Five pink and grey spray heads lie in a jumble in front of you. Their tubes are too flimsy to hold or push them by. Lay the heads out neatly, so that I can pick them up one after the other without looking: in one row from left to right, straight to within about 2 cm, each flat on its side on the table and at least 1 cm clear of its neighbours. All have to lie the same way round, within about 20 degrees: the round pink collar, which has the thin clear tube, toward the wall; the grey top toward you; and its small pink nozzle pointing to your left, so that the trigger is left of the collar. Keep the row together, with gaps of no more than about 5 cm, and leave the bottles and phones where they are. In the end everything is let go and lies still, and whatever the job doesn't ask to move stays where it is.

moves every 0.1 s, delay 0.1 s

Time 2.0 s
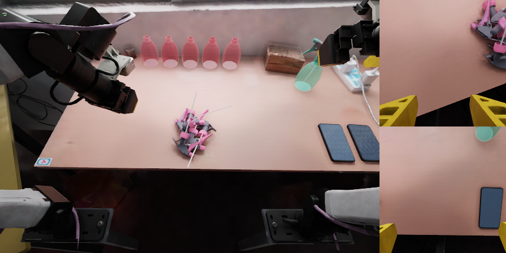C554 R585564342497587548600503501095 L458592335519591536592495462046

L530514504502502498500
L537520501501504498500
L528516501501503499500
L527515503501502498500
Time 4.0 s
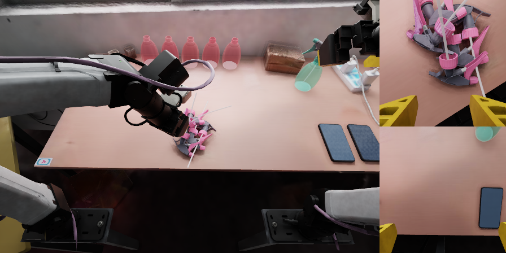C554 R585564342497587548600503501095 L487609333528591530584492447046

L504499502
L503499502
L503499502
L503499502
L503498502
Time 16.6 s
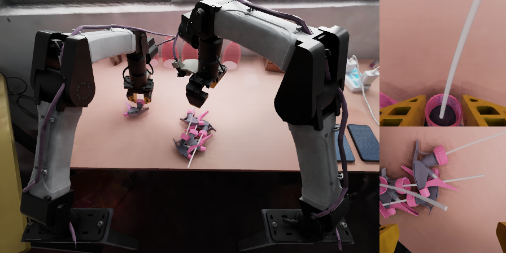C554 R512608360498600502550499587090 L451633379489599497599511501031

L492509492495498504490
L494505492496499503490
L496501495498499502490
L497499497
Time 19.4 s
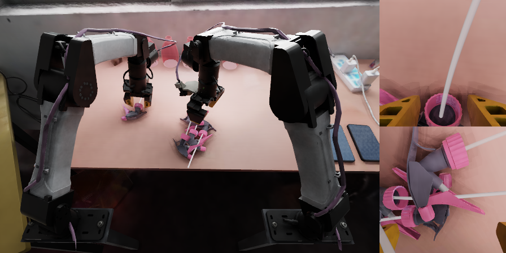C554 R512627357497599489551511585090 L449636376485599492599515502042

R499516502 L500493501
R501515501 L501487501
R501510501 L501478501
R501505501 L502469502
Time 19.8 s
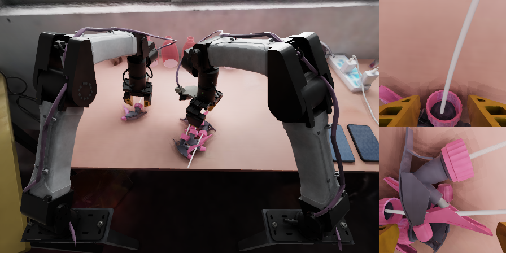C554 R511633357495599490551511585090 L449634376485599492599515502042

R501502501 L503461502502500499500
R502501500 L503460500503500499500
R503501499 L503463498503500499500
R503501499 L503475497
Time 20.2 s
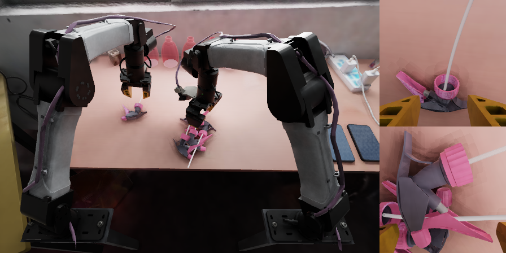C554 R511633357495599490550511586090 L449622378487599497599514504042

R502500500 L504481498502501500500
L505485498502501500500
L505484500
L505483501503501499500
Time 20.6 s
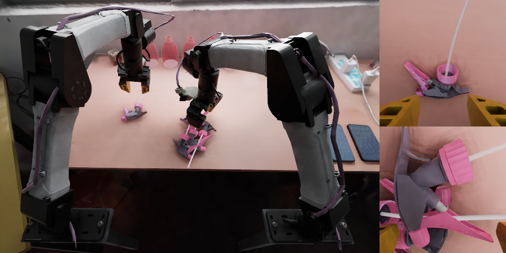C554 R511633357495599490550512586090 L450618378487599498599513504042

L504483502504500499500
L503486501503500499500
L503487501
L504488501503501500500
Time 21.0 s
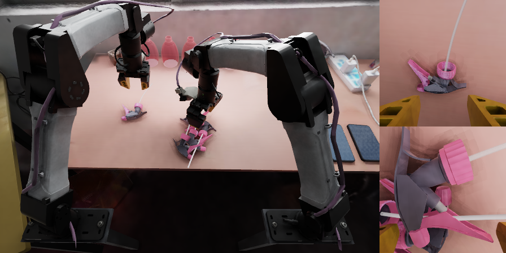C554 R511633357495599490550512586090 L450614378488599502599512504042

L504490502
L504492501
L503495501
L502496501
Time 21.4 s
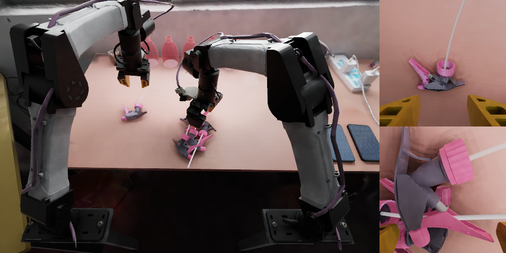C554 R511633357495599489550512586090 L451612378488599503599512504042

L502496502
L502496502
L502497502
L502499501
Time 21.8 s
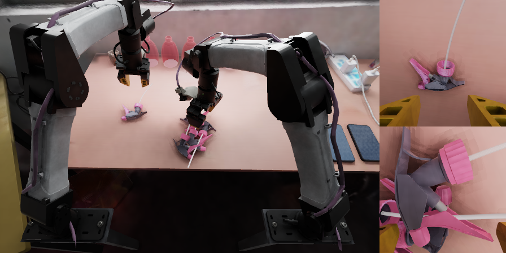C554 R511633357495599490550512586090 L451611378488599504599512504042

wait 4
R501502500
R502504500
R502504500
R502504500
R501504499
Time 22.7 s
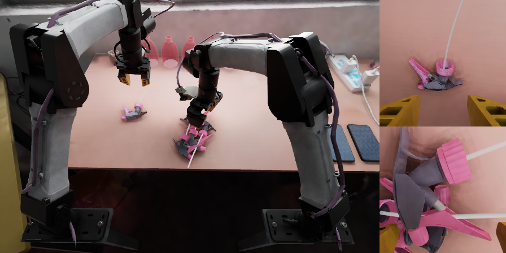C554 R512633357495599490551512585090 L452611379488599504599512504042

R501504499
R501504499
R501504499
R501504499
R500502499
hold
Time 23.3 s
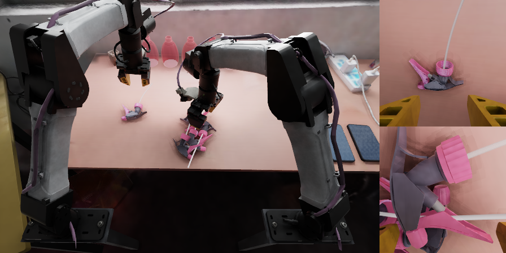C554 R512634357495599489550512586090 L452611379488599504599512504042

hold
hold
hold
R500500500500500500460
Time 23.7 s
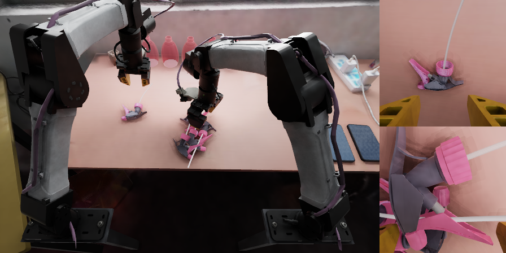C554 R512634357495599490550512586090 L452611379488599504599512504042

R500499500500500500460
R500499500500500500460
R500500500500500500460
R500499500500500500460
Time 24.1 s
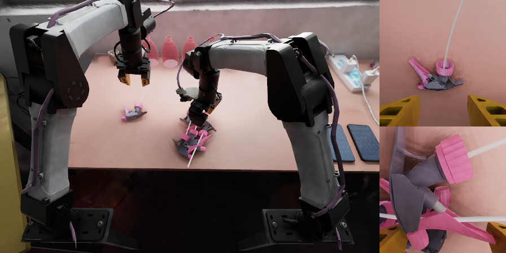C554 R512634357495599490550512586072 L452611379488599504599512504042

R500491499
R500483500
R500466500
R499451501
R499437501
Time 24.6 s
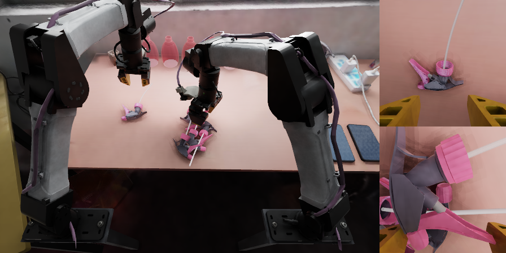C554 R512631357495599489550512586072 L452611379488599504599512504042

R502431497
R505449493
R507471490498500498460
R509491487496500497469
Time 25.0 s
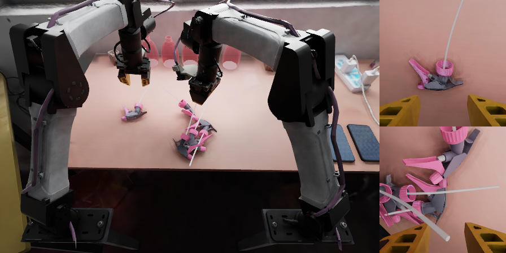C554 R510614360492599493550510586028 L452611379488599504599512504042

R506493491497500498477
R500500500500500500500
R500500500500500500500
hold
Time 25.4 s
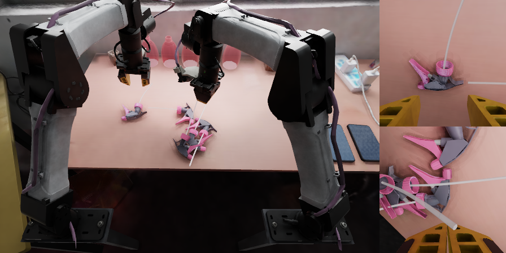C554 R511614358495599490550512586000 L452611379488599504599512504042

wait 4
R492500505503495503540 L495487495501500499500
R485500509505490506540 L489473491503499499500
R482500512506487507531 L487465488504499499500
R479500514506486509507 L477460481506499498500
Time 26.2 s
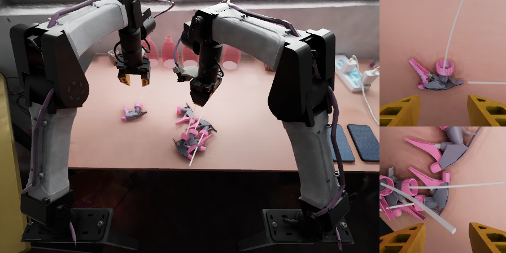C554 R510614360492599492545511589043 L451609378488599505599512504042

R476500515507484509500 L468460476508499498500
R474501515507483510500 L462464474508499498500
R473502515507483510500 L462468479510500498500
R472502514507483510500 L464472481511501498500
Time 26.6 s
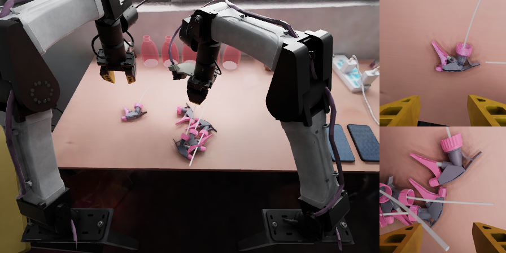C554 R505614364485599496531509595046 L440599369489599509599510508042

R471501515508483510500 L465475481511501498500
R471501514508482510500 L465474481511501498500
R471501515508482511500 L465474482512501498500
R471501515508482511500 L466475481511502498500
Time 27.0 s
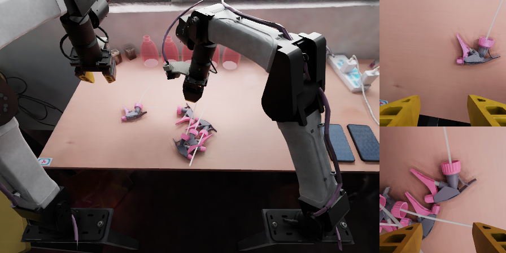C554 R500614367479598499517505598046 L429594364490598515599508511042

R477500511506487508500 L467476480511502498500
R483500507504492506500 L468477480511503498500
R488499504502495504500 L469478479511503498500
R490500502501497503500 L469478479510503498500
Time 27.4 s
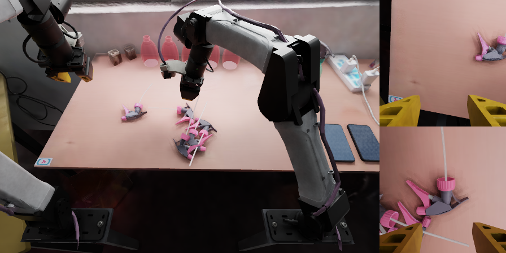C554 R495614370473596501506501600046 L417588357490597523599507514042

R490500502501498503500 L470478479510503498500
R492501501 L471478480510504497500
R493501501 L471479479510504497500
R495500501 L472479479510505498500
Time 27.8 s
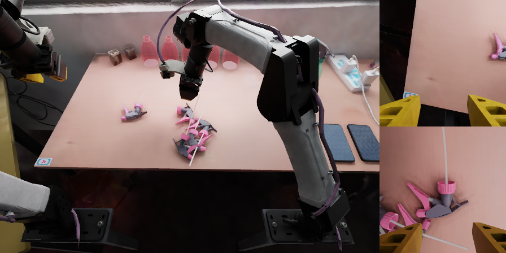C554 R494614370472596500504501600046 L403581350491594532598504518042

R497500502 L475481479510505498500
R499499501 L486486485508506498500
L490489487507506498500
L493491489506506498500
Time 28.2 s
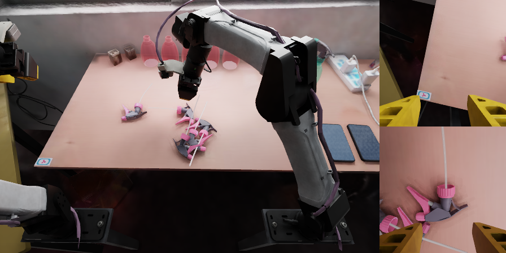C554 R493614370471596500504501600046 L394576345491592537598502519042

L493490489506506498500
L493490489506505499500
L497489491506505499500
L499489493506505499500
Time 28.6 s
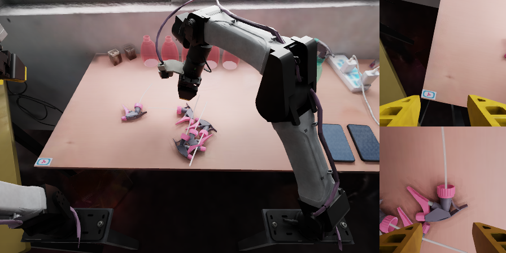C554 R493614370471596500504501600046 L389575341493592539598500518042

L500489494506504499500
L499488495506504500500
L499487495507504500500
L499486495507503500500
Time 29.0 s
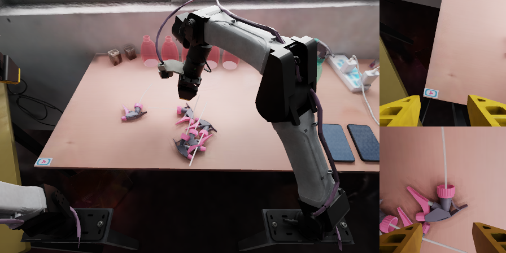C554 R493614370471596500504501600046 L388575340494592540598499518042

L501486497507503500500
L504486499507504501500
L505487500506504501500
L505488500506503501500
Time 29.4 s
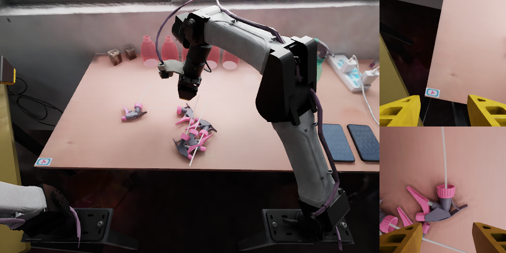C554 R493614370471596500504501600046 L386574339495591541599498517042

L505488500506503501500
L505489500506503501500
L504490500505502501500
L502494501504501500500
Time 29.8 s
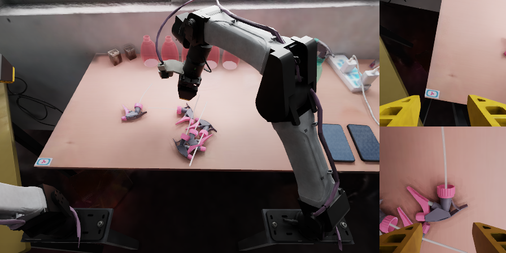C554 R493614370471596500504501600046 L388572338495590544599498515042

L500498502
L499500502
L499500502
L499501501
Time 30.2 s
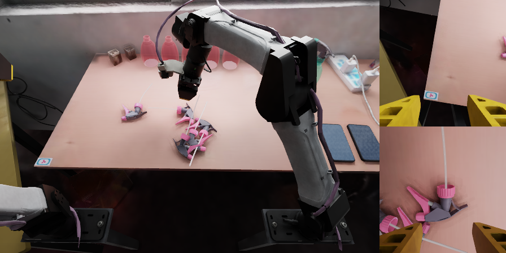C554 R493614370471596500504501600046 L388571339496589546599497515042

hold
hold
hold
hold
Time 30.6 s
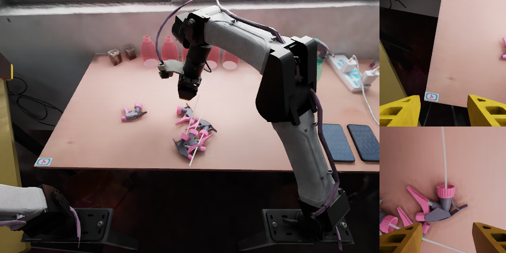C554 R493614370471596500504501600046 L388571339495589546599498515042

hold
hold
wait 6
R495514501501500496500
R490528501502500493500
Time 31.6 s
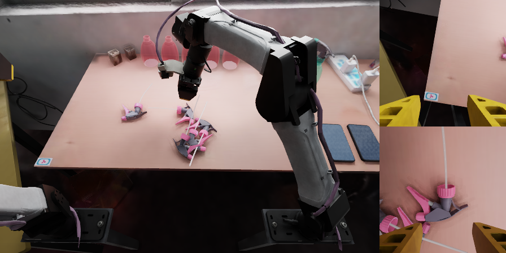C554 R493614370471596500504501600046 L388571339496589546599497515042

R486540501503501490500
R488538501502501491500
R493538503502501492500
R497534506502502493500
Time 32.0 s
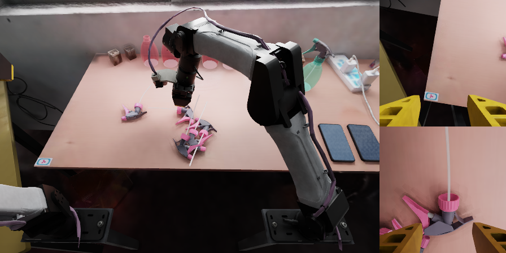C554 R489623369478597502502498600046 L388571339496589546599497515042

R497533507502502494500
R497533506501502494500
R497526503501501495500
R497521502501501497500
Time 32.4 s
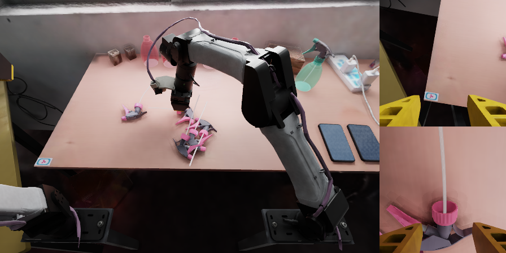C554 R488630371482598504503497600046 L388571339496589546599497515042

R497518502
R498519502
R498519502
R498518501
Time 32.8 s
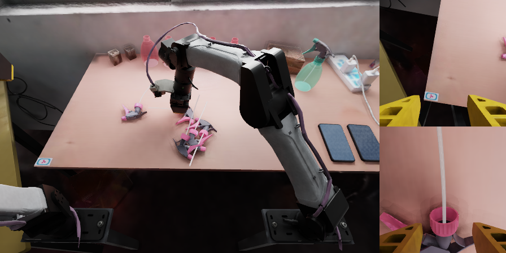C554 R488632371482598505504496600046 L388571339496589546599497515042

R498520500
R498521500
R499520499499500497500
R500518499499500497500
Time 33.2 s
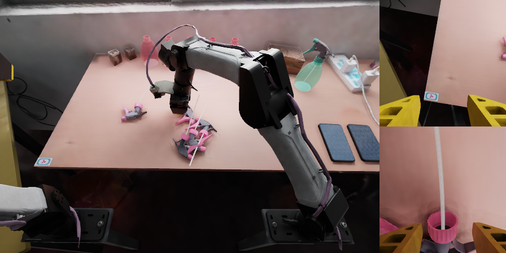C554 R487634371482598505504495600046 L388571339496589546599497515042

R500516499499500497500
R500514499
R500514498
R500513498
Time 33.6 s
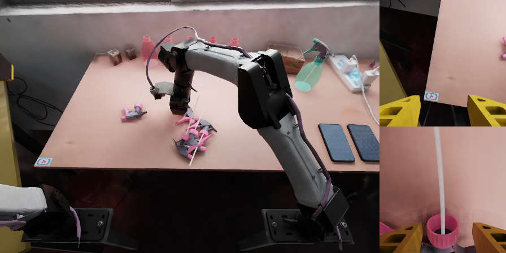C554 R487635371482598505504495600046 L388571339496589546599497515042

R500511499
R500506500
hold
R500498502
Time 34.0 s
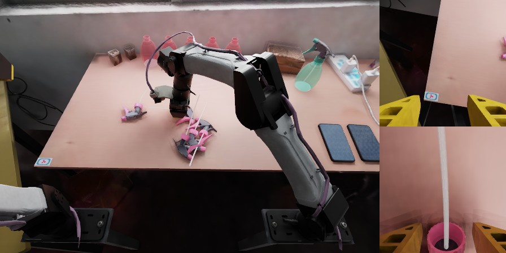C554 R487639371484599504503496600046 L388571339496589546599497515042

R499497501
R499497501
R499497501
R499497501
R499497501
R499497501
R499497501
R499497501
R499497501
R500498500
hold
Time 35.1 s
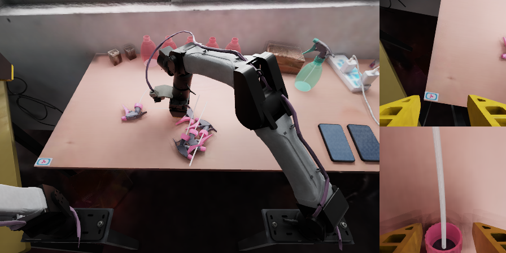C554 R487638372484599505504495600046 L388571339496589546599497515042

hold
hold
R501500499499500500460
R501500499499500500460
R501500499499500500470
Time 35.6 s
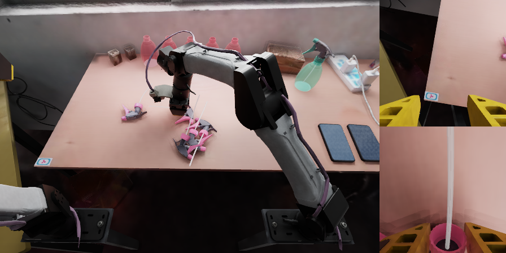C554 R487638372484599505504495600031 L388571339495589546599498515042

R501500499499500500470
R501500499499500500470
R501492499
R500484499
R500469500502500503490
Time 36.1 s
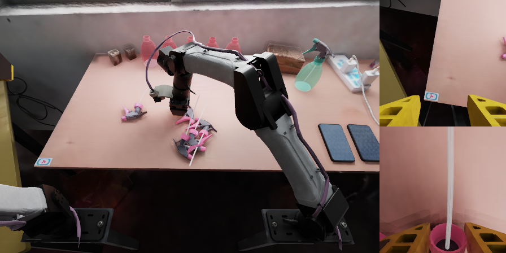C554 R487637371484599505504496600031 L388571339495589546599498515042

R499459501505500505490
R500447499508500507490
R500432500511500510490
R499443502510500509490
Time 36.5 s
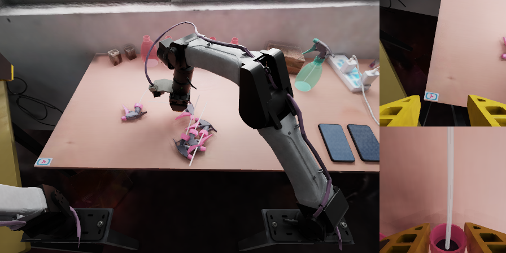C554 R488626371481598508504492600031 L388571339495589546599498515042

R497462503507500507490
R497485503504500504490
R499498501
R499499501
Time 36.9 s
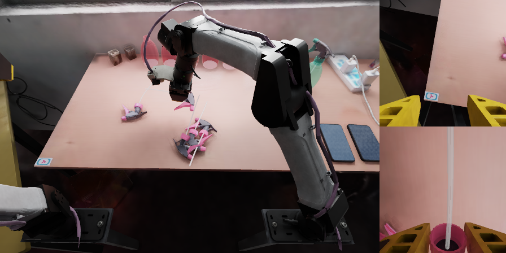C554 R487617371477596514504487599031 L388571339495589546599498515042

R498497502
R497493503502500502490
R498492503
R498493502
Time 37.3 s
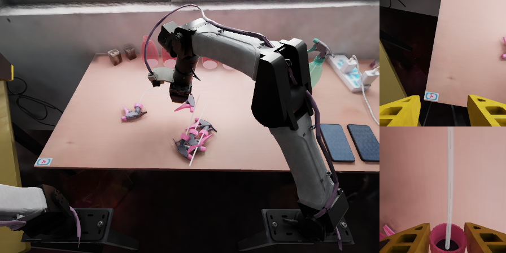C554 R487619371477596513504487599031 L388571339495589546599498515042

R498493502
R499493501
R499493501
R499494501
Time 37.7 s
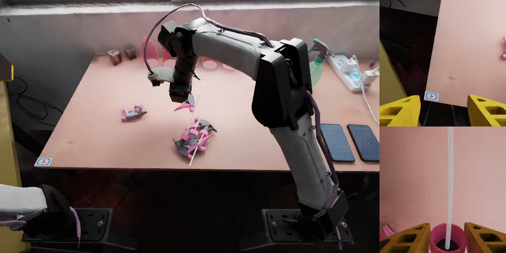C554 R487618371476596514504487599031 L388571339495589546599498515042

R499497501
hold
hold
hold
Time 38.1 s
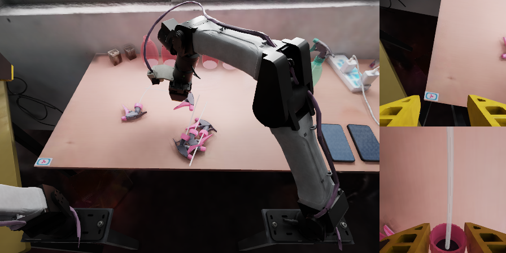C554 R487616372475596515504486599031 L388571339495589546599498515042

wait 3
R512502500499506500490 L514505500499503500507
R524503502498511500490 L528510499499507500507
R532504501497515500490 L538513499499509499500
R536503505498518501490 L541512500501509499500
R536505506499519501490 L539512502502508500500
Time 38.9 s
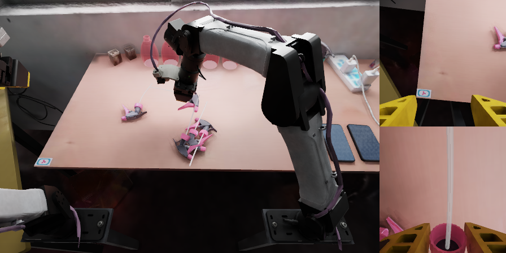C554 R495616371477596515516488598031 L398576337501590543600497505048

R534506505499518500490 L538513503501507500500
R534507505499518500490 L537512504501507500500
R535507506499518500490 L537512505502506499500
R536508505498519499490 L537512504502506499500
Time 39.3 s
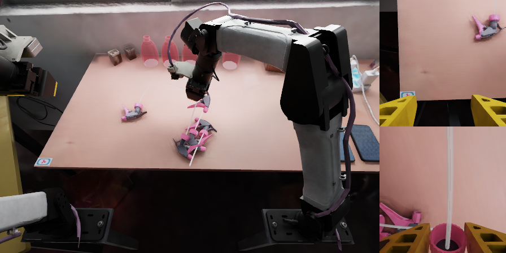C554 R504617372478596517531491595031 L410580336506591542600496494048

R537507506498519499490 L538512504502506499500
R536507505498519499490 L538512505502506499500
R537508503498518499490 L537512505502505499500
R537508502498519498490 L538512505502505499500
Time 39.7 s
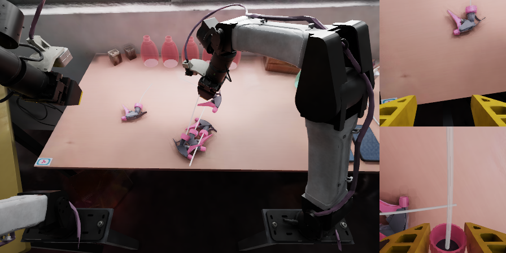C554 R516617373481596518550494586031 L426586335512591539598495482048

R538508502498519498490 L539512505502505499500
R537508503498518498490 L539511505502505499500
R538509502498518498490 L539512505502505498500
R538509502498519498490 L539513506501505498500
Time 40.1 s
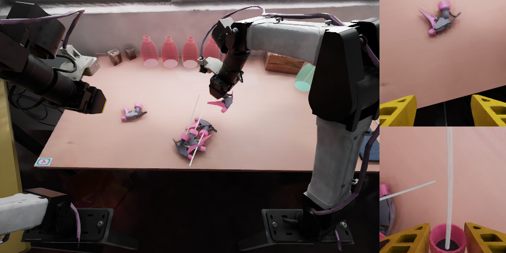C554 R526618374484597519563495577031 L437590334516591538596495472048

R537509501498518499490 L540515506501505499500
R538509501497519499490 L541516506500505499500
R538509501497519498490 L542516506501506498500
R537509501497518498490 L541515506501505498500
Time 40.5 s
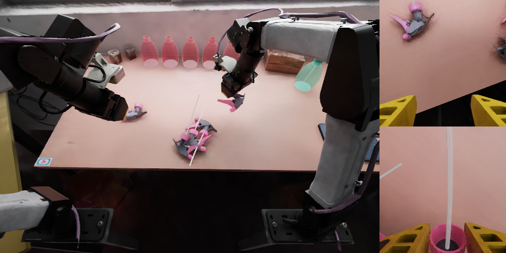C554 R539619376487597520578497562031 L452595333521591535592493462049

R538509499497518498490 L542516506501506498500
R539509498496518498490 L544516505501506498500
R538509498496518498490 L544516505501506498500
R538510497496518498490 L544516505501507498500
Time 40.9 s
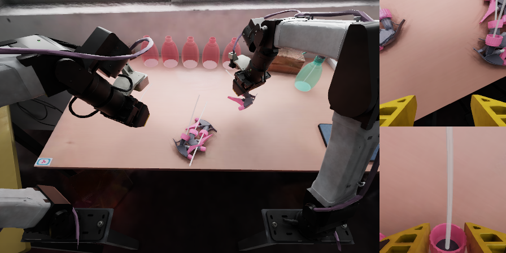C554 R548619377490597520587499549031 L463600332524592532589492454049

R538511495495518498490 L545516505501507498500
R538511495495518498490 L545515505501507498500
R538513495495518498490 L547513505502508497500
R537516494494518498490 L549509506502508496500
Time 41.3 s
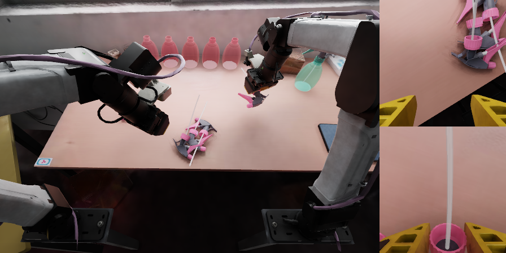C554 R561620379493597521595501530031 L477608331527593526583492445049

R536518494494518498490 L550506507503508496500
R532527493493517498490 L538501508503505496500
R526534492493515498490 L524498507502502496500
R521539492492512498490 L513496506502500496500
